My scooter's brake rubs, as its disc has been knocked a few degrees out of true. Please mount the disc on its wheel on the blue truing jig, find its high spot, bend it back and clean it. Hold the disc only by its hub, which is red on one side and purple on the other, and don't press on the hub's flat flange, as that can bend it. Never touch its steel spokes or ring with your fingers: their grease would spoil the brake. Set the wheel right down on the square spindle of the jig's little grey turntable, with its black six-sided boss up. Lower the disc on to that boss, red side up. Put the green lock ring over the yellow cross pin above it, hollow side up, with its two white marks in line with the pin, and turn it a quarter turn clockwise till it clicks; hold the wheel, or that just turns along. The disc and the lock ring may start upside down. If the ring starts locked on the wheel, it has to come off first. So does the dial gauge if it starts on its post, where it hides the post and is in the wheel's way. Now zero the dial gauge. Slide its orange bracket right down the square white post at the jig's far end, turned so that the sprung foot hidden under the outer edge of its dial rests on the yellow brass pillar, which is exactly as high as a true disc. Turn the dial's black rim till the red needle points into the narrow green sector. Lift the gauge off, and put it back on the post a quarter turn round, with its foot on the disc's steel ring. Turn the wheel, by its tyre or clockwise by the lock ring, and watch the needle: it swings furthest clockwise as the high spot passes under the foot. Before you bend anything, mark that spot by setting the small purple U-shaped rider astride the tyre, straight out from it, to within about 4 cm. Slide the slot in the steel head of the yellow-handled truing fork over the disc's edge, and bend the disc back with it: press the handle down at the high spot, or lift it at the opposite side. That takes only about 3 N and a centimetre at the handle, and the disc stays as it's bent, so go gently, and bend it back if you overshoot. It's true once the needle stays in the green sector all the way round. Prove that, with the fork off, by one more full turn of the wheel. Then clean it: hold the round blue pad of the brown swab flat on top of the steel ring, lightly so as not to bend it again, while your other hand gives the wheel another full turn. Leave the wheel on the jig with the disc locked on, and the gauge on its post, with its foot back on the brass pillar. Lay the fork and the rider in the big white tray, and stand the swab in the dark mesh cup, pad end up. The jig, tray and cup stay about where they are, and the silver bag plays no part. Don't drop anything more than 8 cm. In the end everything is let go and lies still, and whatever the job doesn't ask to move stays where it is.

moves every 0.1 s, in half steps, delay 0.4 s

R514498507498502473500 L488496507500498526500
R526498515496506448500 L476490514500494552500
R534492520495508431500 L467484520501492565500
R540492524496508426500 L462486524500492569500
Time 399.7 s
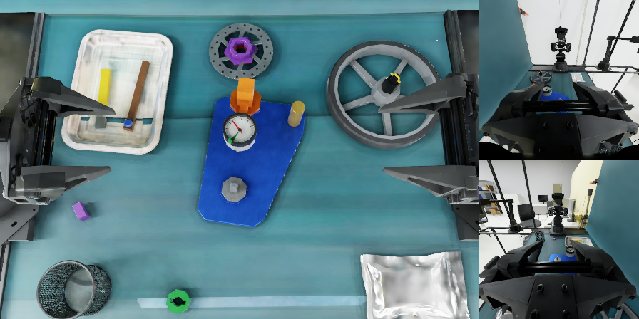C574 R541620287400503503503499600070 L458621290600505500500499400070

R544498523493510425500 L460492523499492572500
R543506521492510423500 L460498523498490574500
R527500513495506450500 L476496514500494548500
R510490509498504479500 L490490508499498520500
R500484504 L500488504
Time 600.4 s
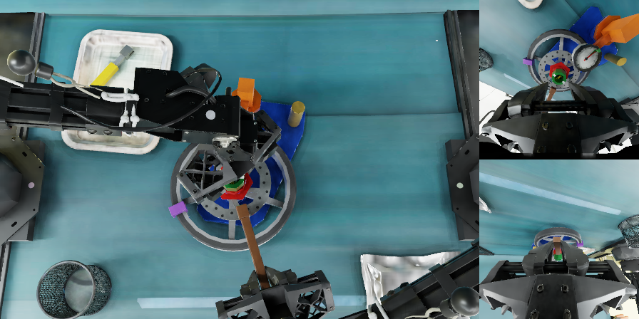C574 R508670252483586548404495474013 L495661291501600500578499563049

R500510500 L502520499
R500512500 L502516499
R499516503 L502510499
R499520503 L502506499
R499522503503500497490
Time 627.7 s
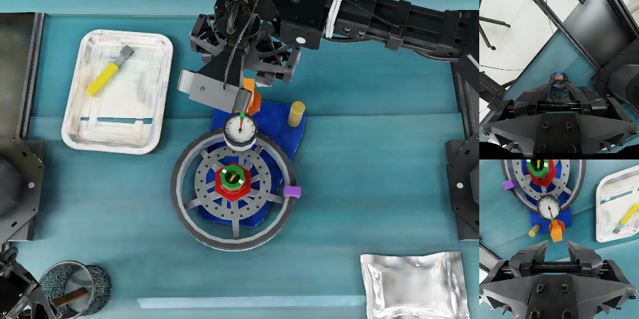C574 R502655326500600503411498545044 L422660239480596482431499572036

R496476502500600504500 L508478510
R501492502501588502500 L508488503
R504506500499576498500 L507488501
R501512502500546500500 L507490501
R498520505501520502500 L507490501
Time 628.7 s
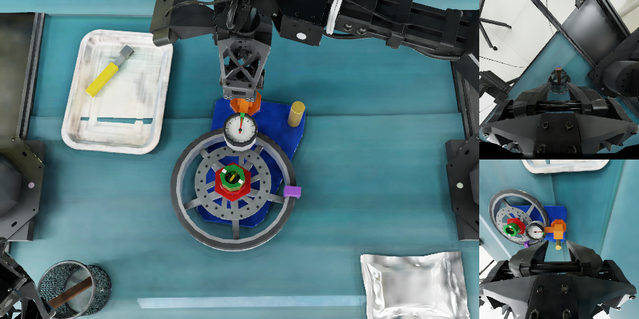C574 R500653324503600501515499599044 L424651240479596482431499572037

R500502504
R500502504
hold
R502520504
R502536504
R503532503
R501530502
R501530502
R502528504
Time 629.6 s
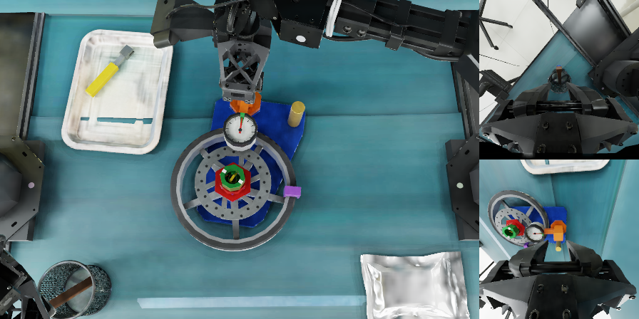C574 R500655324502600501516499599044 L424650241480596482431499572037

R503522503
R501520502
R501522502
R501524502
R501526502
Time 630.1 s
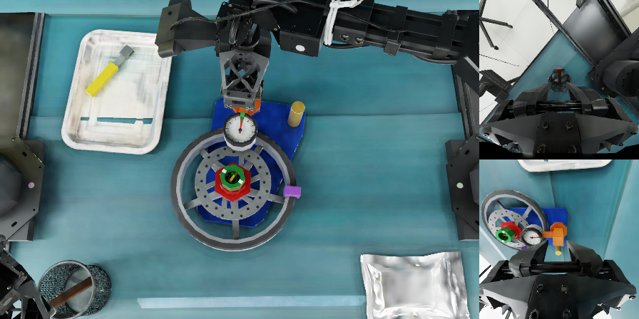C574 R500661324502600501516499599044 L424650241480596482431499572037

R503528501
R503524501
R503518501
R503514501
R503512501
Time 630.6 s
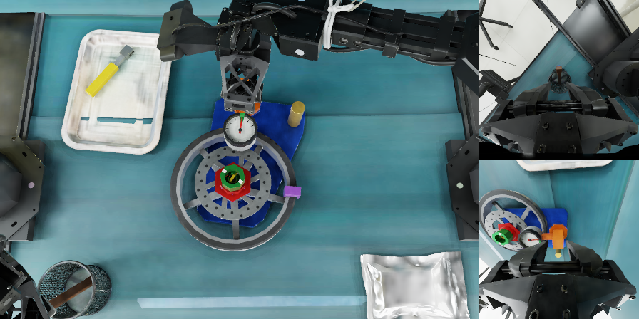C574 R500663324501600501516499599044 L424650241480596482431499572037

R501512502
R501508502
R501504502
hold
hold
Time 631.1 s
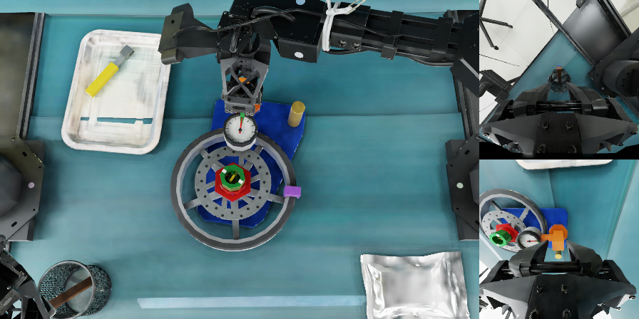C574 R500665324502600501516499599044 L424650241480596482431499572037

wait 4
R500498500501500502460
R500498500501500502460
R500500500500500500470
R500500500500500500475
R500498500501500502475
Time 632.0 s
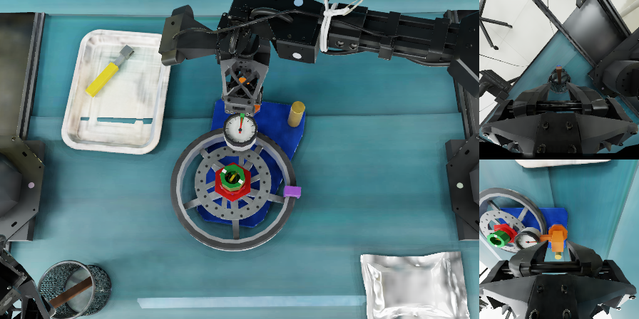C574 R500666325502600501516499599037 L424650241480596482431499572037

R499498498501500502475
R496464502
R490428502502500506490
R492412501502488506490
R494408500502476506490
R500434500502438504490
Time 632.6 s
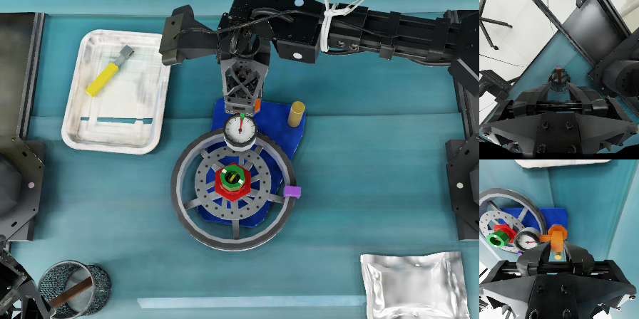C574 R500666325502600501516498599026 L424650241480596482431499572037

R505462496502406504490
R504474498502390506490
R501476497503386507490
R500476496505386507490
R501476497505386507490
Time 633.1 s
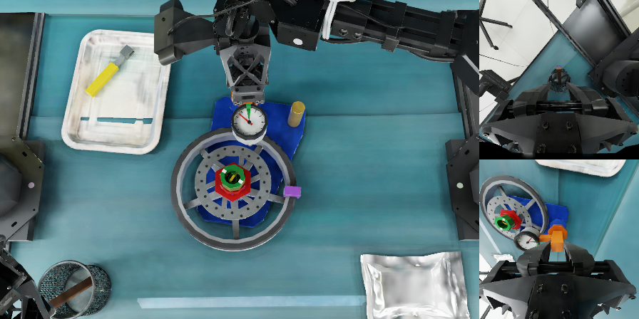C574 R501657325504600501489499599026 L424650241480596482431499572037

R501480497504394505490
R500486496504402505490
R498500496502440506490
R498510496502472506490
R498504496502490504490
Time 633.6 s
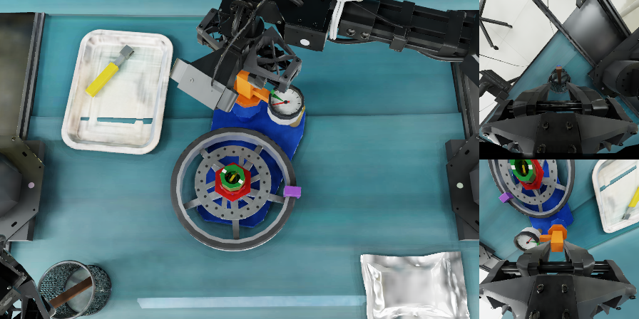C574 R503656326500600503418498558026 L424650241480596482431499572037

R498492496
R498486496
R500486496
R500486496
R498486496
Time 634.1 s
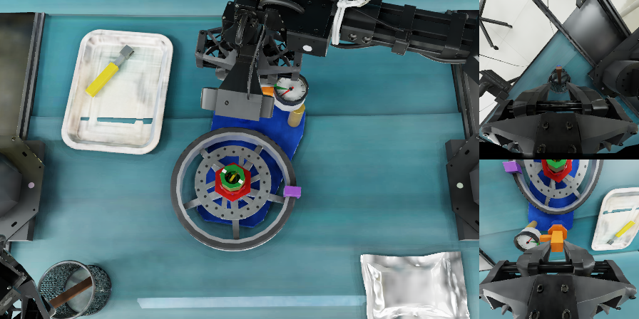C574 R503660327497600504401497517026 L424650241480596482431499572037

R498488496
R498492496
R498494496
R498498496
R497498499
R499498498
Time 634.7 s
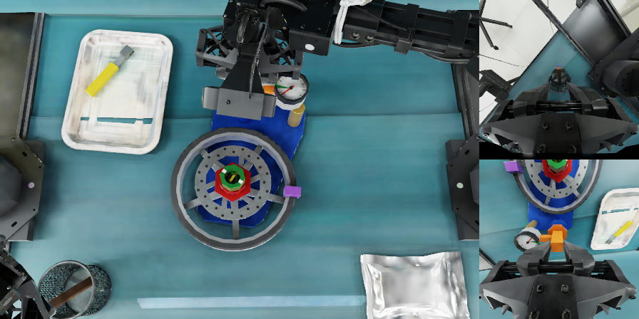C574 R503659327496600504401496516026 L424650241480596482431499572037

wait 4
R498500501501502502490
R497502499501504502490
R497506499
R500512500499504498490
R500516500
R500520500498502494490
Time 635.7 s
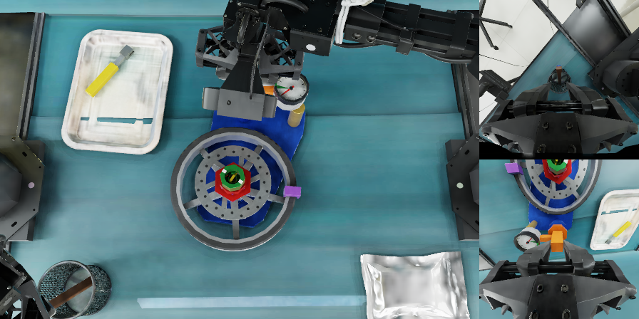C574 R503658326496600504401495516026 L424650241480596482431499572037

R500522500498502494490
R500528500498502494490
R497526503
R499526503
R498522501
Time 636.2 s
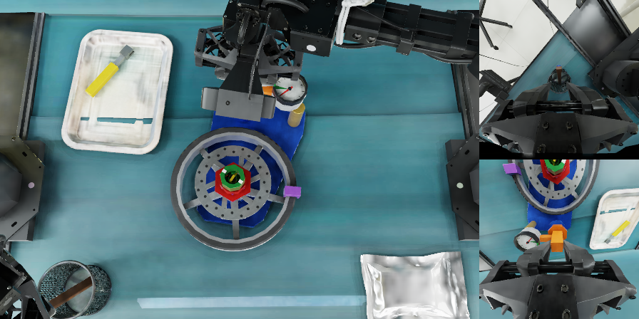C574 R503658326495600504402494517026 L424650241480596482431499572037

R499522503
R499522503
R499522503
R498516501
R498508501
R501504502
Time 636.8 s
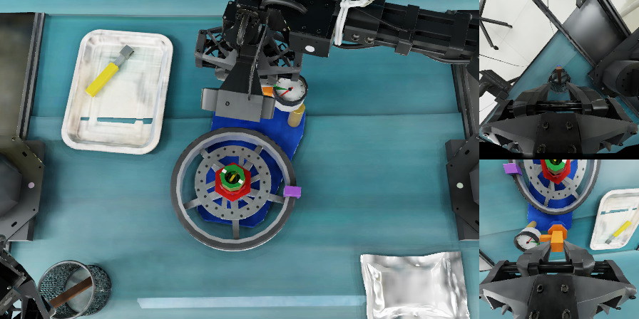C574 R503659326496600504401495517026 L424650241480596482431499572037

hold
hold
R500508500
R498514501499500498490
R500516500
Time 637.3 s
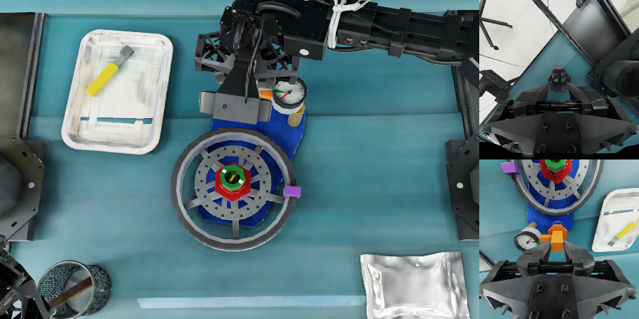C574 R503662326498600504402497517026 L424650241480596482431499572037

R498518501500500496490
R498518501
R498516501
R500510500
R500504500
R499504498
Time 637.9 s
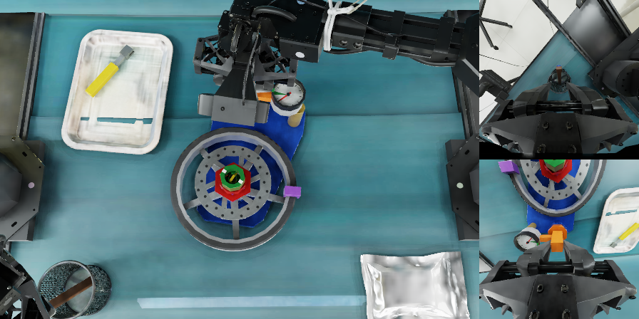C574 R503665326499600503402499518026 L424650241480596482431499572037

R500504500
R500504500
R500504500
R499504498
hold
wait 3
